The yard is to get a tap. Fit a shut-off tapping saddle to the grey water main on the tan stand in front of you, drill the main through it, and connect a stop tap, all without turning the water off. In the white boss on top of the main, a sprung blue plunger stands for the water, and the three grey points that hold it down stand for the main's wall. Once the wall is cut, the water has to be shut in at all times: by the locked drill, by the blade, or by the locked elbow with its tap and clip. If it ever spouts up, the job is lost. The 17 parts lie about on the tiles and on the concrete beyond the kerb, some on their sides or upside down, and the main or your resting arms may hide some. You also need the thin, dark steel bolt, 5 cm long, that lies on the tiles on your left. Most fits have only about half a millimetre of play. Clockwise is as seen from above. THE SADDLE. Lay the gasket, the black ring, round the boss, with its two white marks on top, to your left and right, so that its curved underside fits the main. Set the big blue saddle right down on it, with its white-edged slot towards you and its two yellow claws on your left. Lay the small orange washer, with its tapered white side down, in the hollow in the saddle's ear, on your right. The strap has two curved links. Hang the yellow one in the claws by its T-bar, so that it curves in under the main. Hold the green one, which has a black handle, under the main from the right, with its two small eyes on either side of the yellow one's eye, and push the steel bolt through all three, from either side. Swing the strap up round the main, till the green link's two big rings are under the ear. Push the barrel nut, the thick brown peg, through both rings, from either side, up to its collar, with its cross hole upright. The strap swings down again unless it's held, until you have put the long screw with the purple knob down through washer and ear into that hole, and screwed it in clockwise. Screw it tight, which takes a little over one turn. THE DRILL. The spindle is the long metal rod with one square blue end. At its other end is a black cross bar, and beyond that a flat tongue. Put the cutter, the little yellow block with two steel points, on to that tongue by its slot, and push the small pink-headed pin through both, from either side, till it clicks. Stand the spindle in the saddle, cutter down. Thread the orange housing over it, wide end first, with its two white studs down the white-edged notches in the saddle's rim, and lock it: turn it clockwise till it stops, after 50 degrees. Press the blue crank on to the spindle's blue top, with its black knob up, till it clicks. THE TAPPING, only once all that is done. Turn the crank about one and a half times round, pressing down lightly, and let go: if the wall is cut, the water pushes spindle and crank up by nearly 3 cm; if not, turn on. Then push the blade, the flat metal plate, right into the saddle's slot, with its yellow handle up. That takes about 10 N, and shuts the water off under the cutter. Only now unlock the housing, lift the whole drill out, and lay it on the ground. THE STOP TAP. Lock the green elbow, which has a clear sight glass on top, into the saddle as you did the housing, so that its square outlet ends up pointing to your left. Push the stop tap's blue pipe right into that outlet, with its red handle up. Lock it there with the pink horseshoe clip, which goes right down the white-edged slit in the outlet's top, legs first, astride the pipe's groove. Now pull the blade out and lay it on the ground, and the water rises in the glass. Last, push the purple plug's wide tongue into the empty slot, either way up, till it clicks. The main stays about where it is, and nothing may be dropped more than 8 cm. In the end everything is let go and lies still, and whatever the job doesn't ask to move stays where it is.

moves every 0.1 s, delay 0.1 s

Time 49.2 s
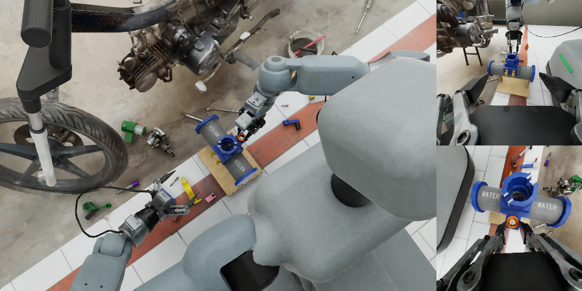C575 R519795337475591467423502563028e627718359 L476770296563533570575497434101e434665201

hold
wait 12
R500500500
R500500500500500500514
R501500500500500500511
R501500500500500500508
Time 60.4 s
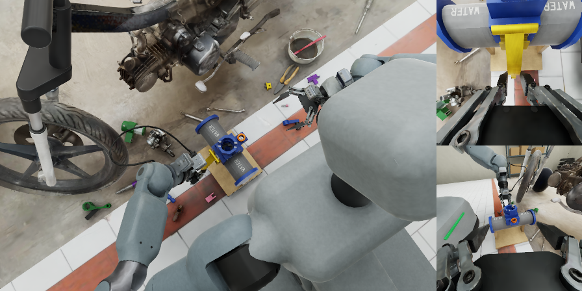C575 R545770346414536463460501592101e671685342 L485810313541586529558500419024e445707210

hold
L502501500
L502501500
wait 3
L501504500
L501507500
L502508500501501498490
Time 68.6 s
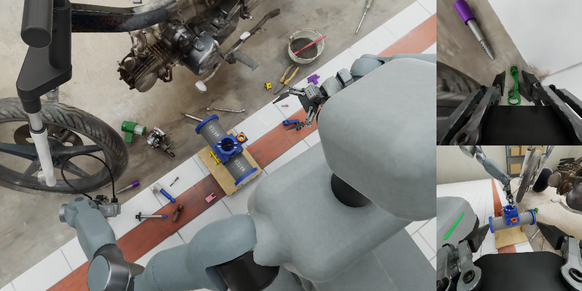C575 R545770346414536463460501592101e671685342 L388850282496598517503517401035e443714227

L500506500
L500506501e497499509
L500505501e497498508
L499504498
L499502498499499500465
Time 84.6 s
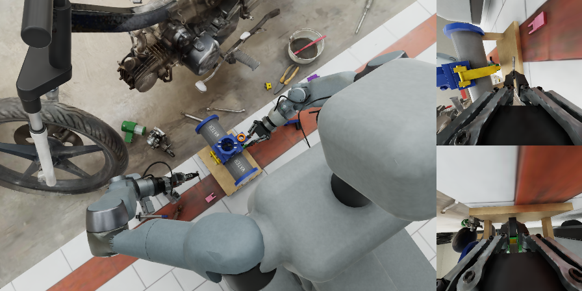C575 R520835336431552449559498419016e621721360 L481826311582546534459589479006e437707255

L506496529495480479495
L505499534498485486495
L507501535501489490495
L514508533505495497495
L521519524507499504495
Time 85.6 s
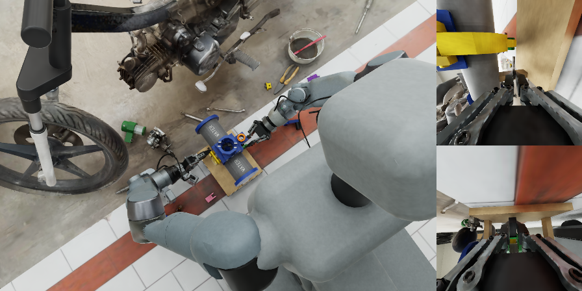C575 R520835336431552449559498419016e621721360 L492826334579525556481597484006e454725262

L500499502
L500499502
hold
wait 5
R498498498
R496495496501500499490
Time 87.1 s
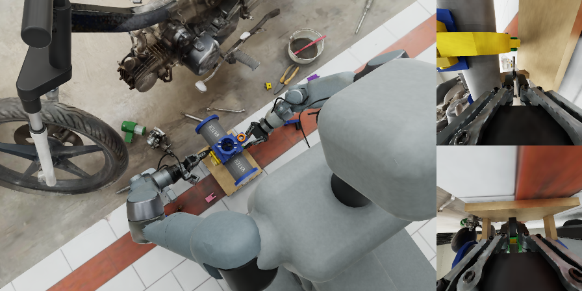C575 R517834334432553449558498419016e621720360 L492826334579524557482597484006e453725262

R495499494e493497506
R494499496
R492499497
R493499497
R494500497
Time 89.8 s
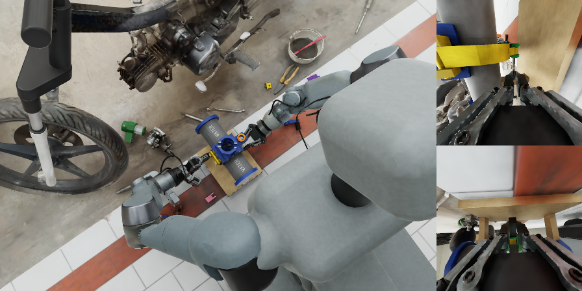C575 R515833332432553449559498419016e618719363 L494826332578524557481597484006e451723259

L502499495
L504499496
L507501497
L507500496
L506500495
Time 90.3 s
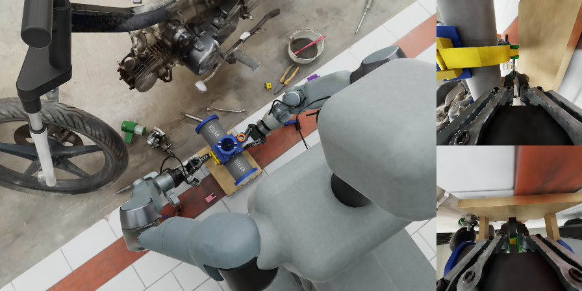C575 R515833333432552449559498419016e618719363 L495826331578525557481597484006e450723257

L504499497
L503500498
L503500498
L503500498
L503500498
L503500498
L503500499
L503500499
L503500498
L503500498
L503500499
L503500499
L503500499
L504500497
L505500496
L505499495
L505499495
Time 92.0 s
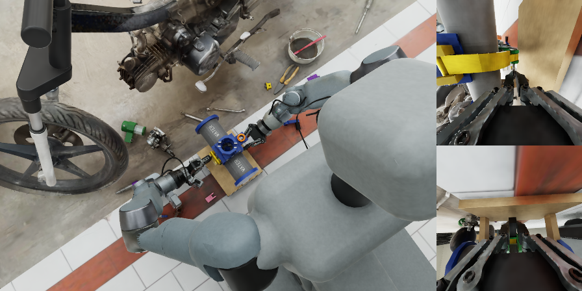C575 R515833333432553449559498419016e618719363 L496826330578524557481597484006e450723256

L504499497
L503500498
L502500499
L502500499
L502500499
L502500499
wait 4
L502500499
L503499498
L504499496
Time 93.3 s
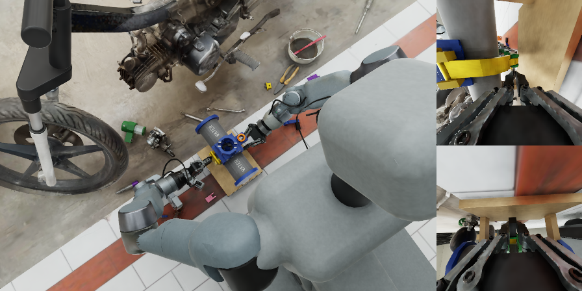C575 R515833333432553449559498419016e618719363 L497826328579524557481597484006e450723255

L504499496
L504499497
L503500498
L502499499
hold
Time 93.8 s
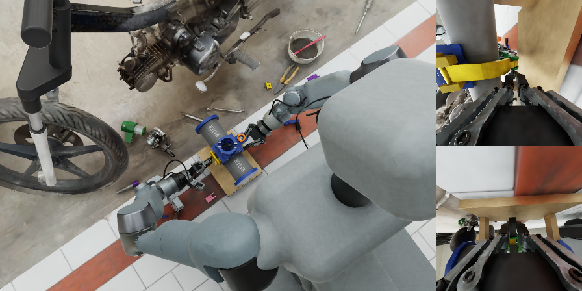C575 R515833333432553449559498419016e618719363 L497826327579524557481597484006e449722255

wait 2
L501499500500500499522
L501500500500500499522
L501500500500500499518
L503499500500500499506
L503498501
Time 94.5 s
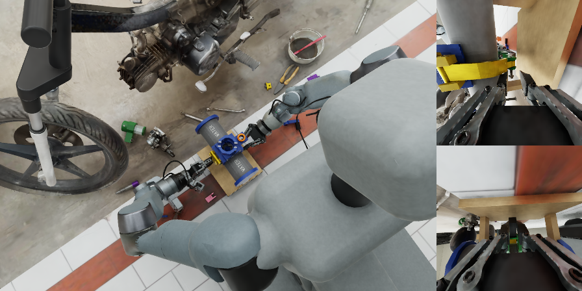C575 R515833333432552449559498419016e618719363 L497826327578524557482597484024e449723255

L503498501
L503498501
L498498501
L493498501
L490499507
L488502513
L491504514
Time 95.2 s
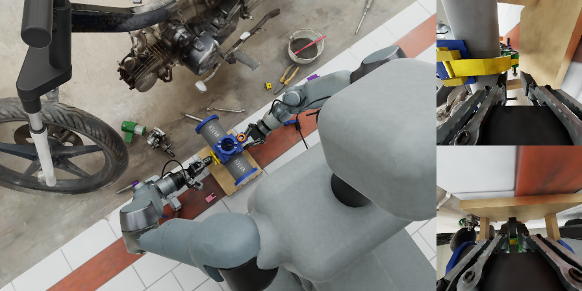C575 R515834333432553449558498419016e618719363 L496825329579522557484597484026e451723256

L495506513
L499505508500500501474
L499503504500500501474
L499503497500499502483
L500503493
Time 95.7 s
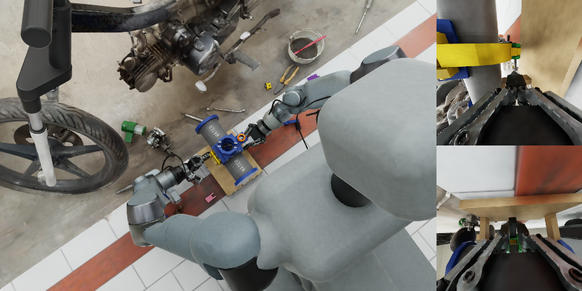C575 R515833333432553449559498419016e618719363 L496826333579522557483597485000e453725260

L501501492
L501502492
L500501493
L499502494
L499502495
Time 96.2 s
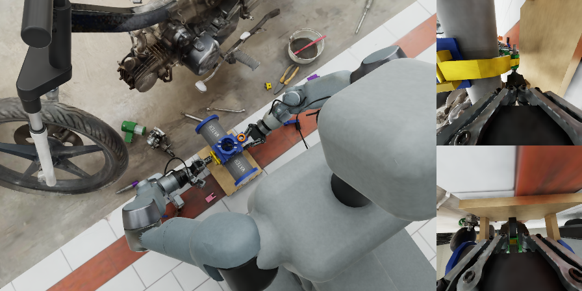C575 R515833333432553449559498419016e618719363 L498826330579523557483597485000e451724257

L499502495
L500502494
L500502493e499501490
L500502494e501502491
R499499502 L499502496
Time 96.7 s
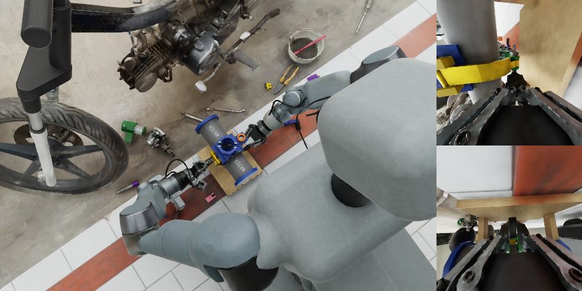C575 R515833332432552449559497419016e618719363 L499826328579523558482597485000e450724254

R499499502 L499503496
R499500502 L499503496
R499500502 L499503496
R499500502 L499503496
R499500502 L499503496
R499500502 L499503496
R499500502 L500503497
R499500502 L500502497
R499500502 L500502497
R499499502 L500502498
R499499502 L500502498
L501502498
L501501498
L501501498
L501501498
L501501498
L501501498
L501501498
L495500497
L489499495
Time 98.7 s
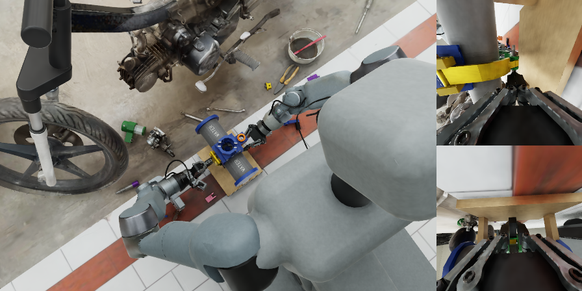C575 R515833332432553449559497419016e618719363 L499826328578523558483597485000e450723253

L480497489
L475495485
R504498499502499496490 L471496480493493499540
R508496497504498492490 L470497480487486498540
R507492499505498492490 L475499475481479496540
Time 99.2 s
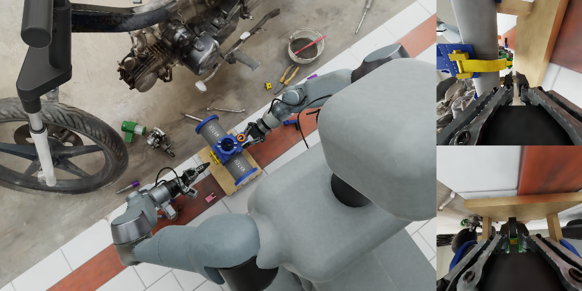C575 R515833334433556451558498418016e619717364 L488825319575527560484596476017e446719246

R506492499505498492490 L482499475478474495533
R507492499505498493490e501481515 L487497472477472494520
R507492500505499493490e500480516 L487496473476472494511
R508492500504499493490 L486497473476472494500
R508492499504499493490 L484497474476472494500e495467463
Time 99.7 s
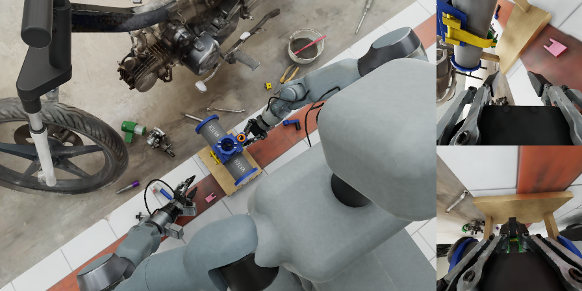C575 R518829337442569457558498419016e622708371 L476829302545554572513575435059e437702222

R507492500504499494490 L484498473475472494500e497469468
R507492500504498494490 L482497474476472494500
R507492499505498493490e496484511 L483497475476473495500
R507491499505499493490e494483512 L482499474476473495500
R507492499505499493490 L484497478478474496500
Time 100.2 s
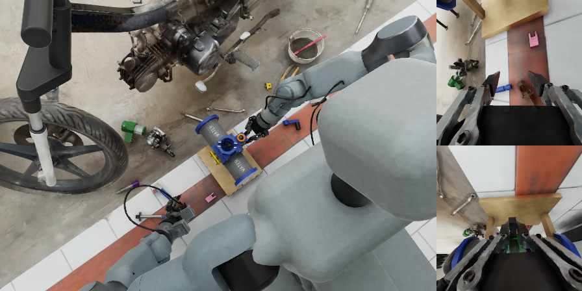C575 R520825339451579463558498419016e622702375 L466832284518582554556537426059e435688209

R507492499504498493490 L483498478479476496500
R506491499505498492490 L484498481481478496500
R505491498506499491490 L481499484482480498500
R504491497506499491490 L483499485483481498500
R504491498506499491490e484489510 L483499486484481498500
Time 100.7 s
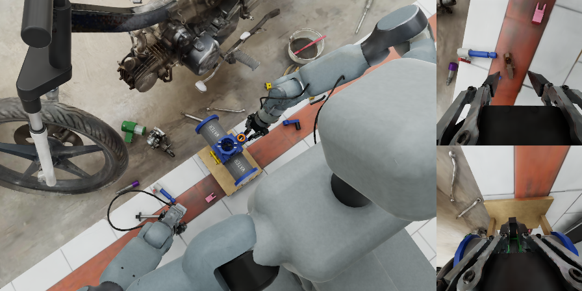C575 R522820340463588471558498419016e620697378 L459833269508597523585506447059e434682207

R503495497503499495490e488491508 L488498495492489499500
R503499497 L493498505499497500500
R504501498 L497499505
R503501498 L496499504
R503501498 L497499505
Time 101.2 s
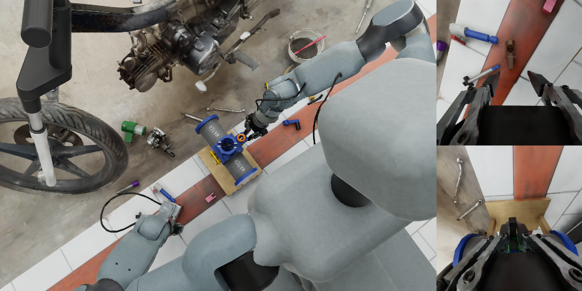C575 R522818340468591475558498419016e616694380 L456833265507599513591499458059e433682208

R503501498 L497499505
R503501498 L497499505
R503501498 L497499505
R503501498 L497499505
R503501498 L497500503
R503501498 L498500502
R502501499
hold
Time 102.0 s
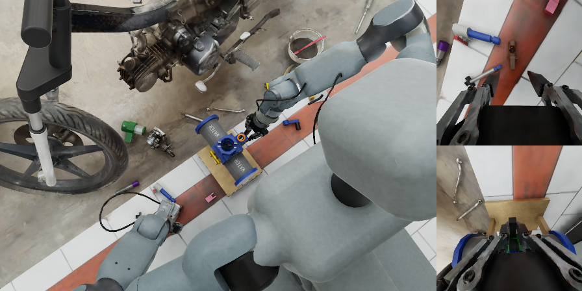C575 R523818340468591474559498419016e616694380 L455832266507599514591499458059e433683208

hold
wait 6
L501508501501500500473
L501515502502500500473
L501516500501500500480
L500513497500500501494
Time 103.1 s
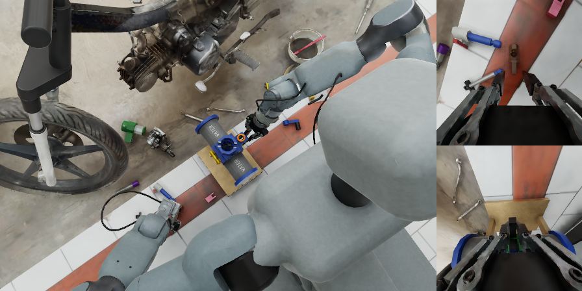C575 R523818340468591474559498419016e616694380 L456836268507599516591500459035e434685209

L501509498
L502508497
L501507498
L501507498
L502507498
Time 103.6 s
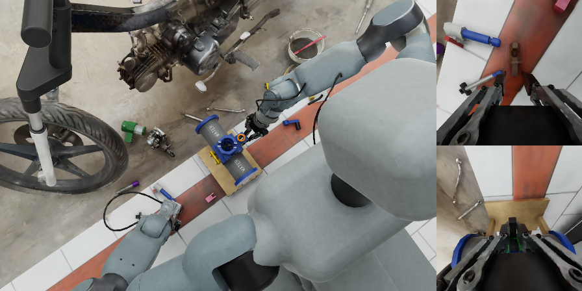C575 R523818340468591474559498419016e616694380 L455840269506599516591501459033e434688210

L502507497
L501506497500500500492
L501505498500500500492
L501503497500500500470
L501501497500500500474
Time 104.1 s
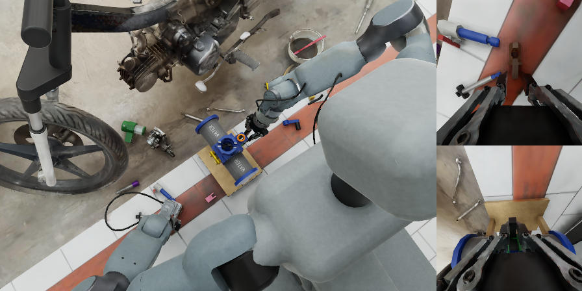C575 R523818340468591474559498419016e616694380 L456842269506598516591501459021e435690211

L501501497499500500484
L500501497499500500490
L501501498500500500490
L501501498500500500490
L501501498
L501501497
L501501497
L501501498
L501501498
L501501497
L501501497
L501501498
L501501498
L501501497
L501501497
L501501498
L501501498
L500489497
L500477497
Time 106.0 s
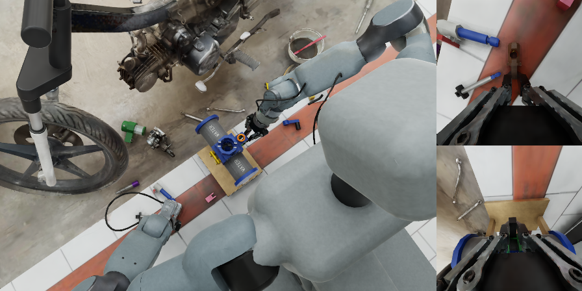C575 R523818340468591474559498419016e616694380 L456842269506598516591501459011e435689211

L500464500502501498490
L504459504504502496490
L511453518511505488490
L520449532518508480490
L516450537520509483490
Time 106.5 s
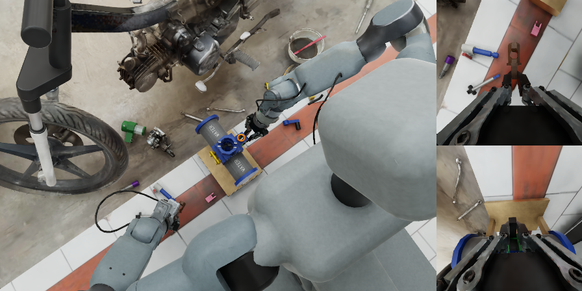C575 R523818340468591474559498419016e616694380 L461823273521594526589493454011e433676205

L514453536520509488490
L519455537520510491490
L521457539520511494490
L525459542519513499490
L525461543518514504490
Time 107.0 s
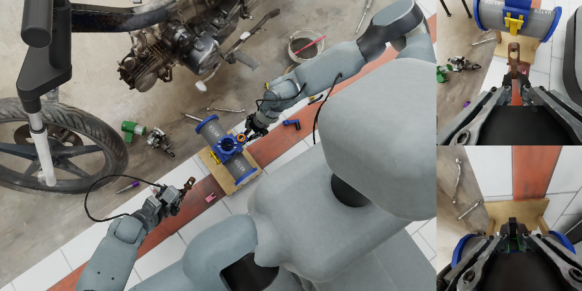C575 R523818340468591474559498419016e616694380 L471799293545574550576498436011e433670203

L528464546516514507490
L529468546514515510490
L530472545511517513490e500518505
L528475544510517514490e500524509
L528478543508518515490
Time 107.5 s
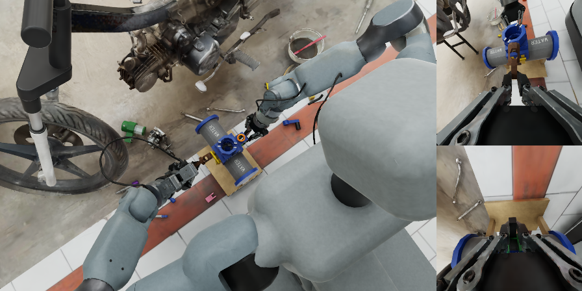C575 R523818340468591474559498419016e616694380 L483785315546571554553527419011e432675207

L528483540505519517490
L527484542504520517490
L526487539502521518490
L522493536499522517490
L522497532497522515490
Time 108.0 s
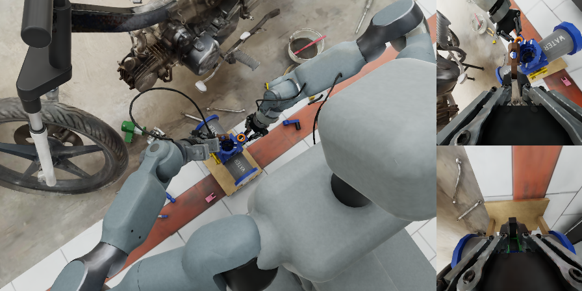C575 R523818340468591474559498419016e616694380 L495780334539583541509540409011e431691224

L515503528496521515490e505527564
L513506525495521513490e509521563
L512508522493520511490
L509510520493520511490
L507512516492519508490
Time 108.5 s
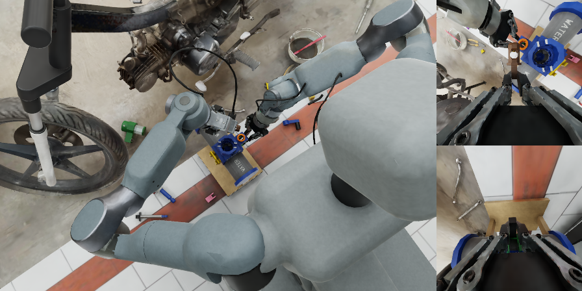C575 R523818340468591474559498419016e616694380 L504781346530594518465528411011e434703256

L505514513492518506490
L502515511492517505490
L503516509491516503490e511484547
L502516509491516503490e512480547
L497516509492516505490
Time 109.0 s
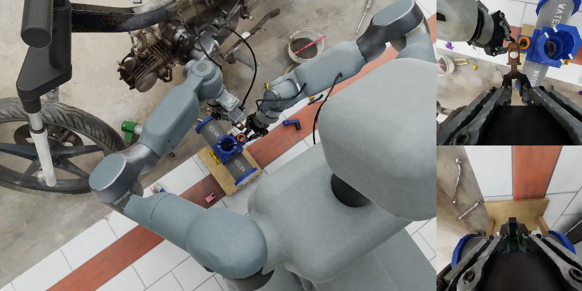C575 R523818340468591474559498419016e616694380 L509788352525597495436513425011e441701281

L500519508491516504490
L502522508491515503490e527489543
L499528505495508502490e519489531
L493533503498503503490
L492533496
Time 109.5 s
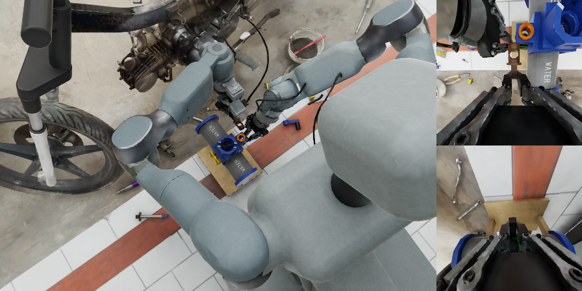C575 R523818340468591474559498419016e616694380 L510798356518596479420502441011e451696299

L498529495
L496526494e504502503
L495526494e504501503
L495515496
L497506497
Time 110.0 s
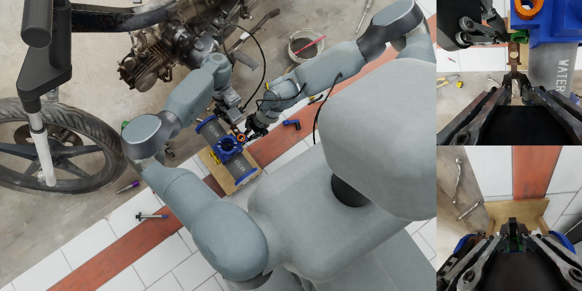C575 R523818340468591474559498419016e616694380 L509810354517596478419501441011e455699301

L500502498
L500502498
L500501498
L500501498
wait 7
L499500498
L498500495
L498500494501500499490
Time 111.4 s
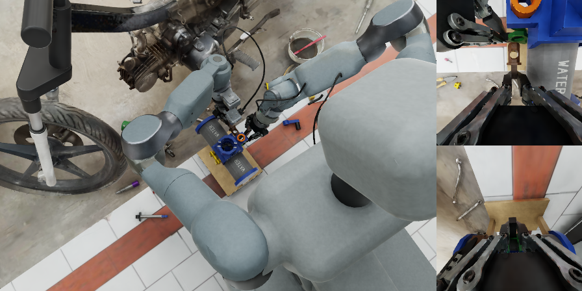C575 R523818340468591474559498419016e616694380 L508811353517596477419501441011e454699301

L499500494
L499500496
Le498495502
Le499495502
L499499501
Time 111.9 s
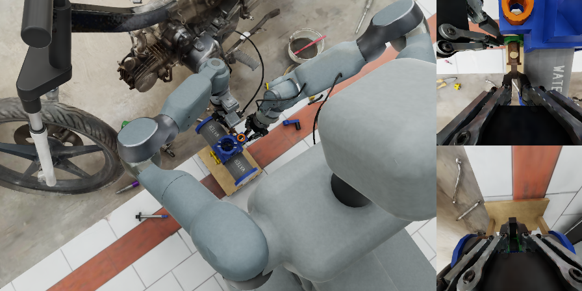C575 R523818339468591474559498419016e616694380 L508812351518596478419502441011e452698299

L501499502
L501499502
L501499502
L500499501
L500499501
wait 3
L500498501
L500498502498500499490
L500498501
L499499503
hold
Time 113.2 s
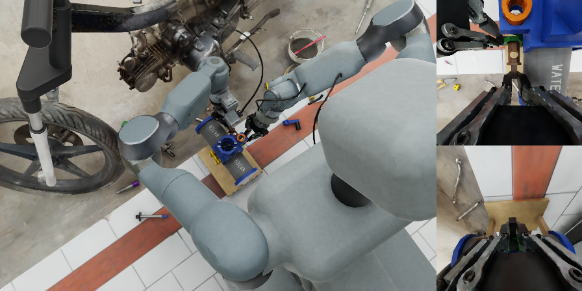C575 R523818339468591474559498419016e616694380 L508811351519595476419501441011e453698300

hold
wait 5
L501500498
L502500497501500500490
L503500496
L502501495
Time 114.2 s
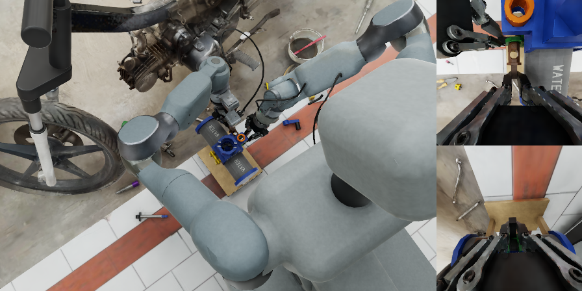C575 R523818339468591474559498419016e616694380 L508810351519596477419502441011e453698300

L501501495501499501490
L502501494
L503502494
L502502496
L502501497e499497502
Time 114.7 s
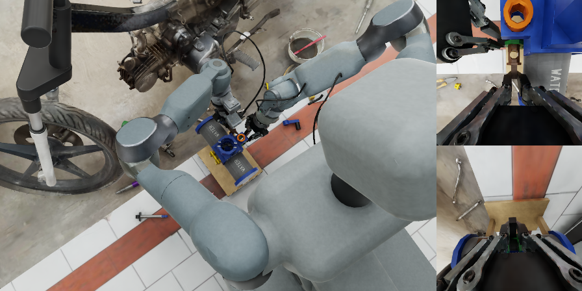C575 R523818339468591474559498419016e616694380 L509810350518596479420501441011e452697299

L502501497e499496502
L501501498
L501501498
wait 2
L502501497
L504501495
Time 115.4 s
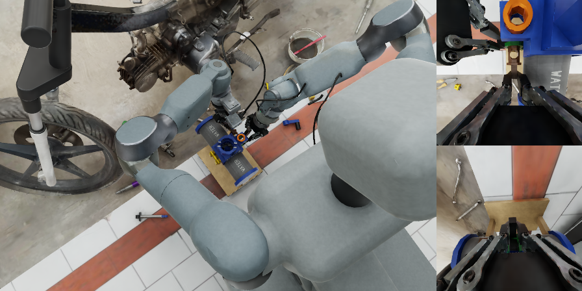C575 R523818339468591474559498419016e616694380 L509811350518596478420502441011e451697299

L505500493
L506500492
L506501492
L505501492
L504501495
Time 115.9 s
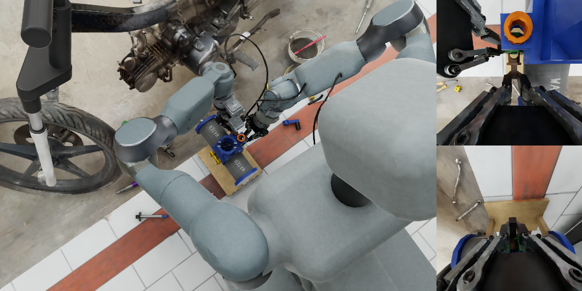C575 R523818339468591474559498419016e616694380 L511811347518596479420501441011e451697299

L504501495
L504501494
L504501494
L504501494
L504501494
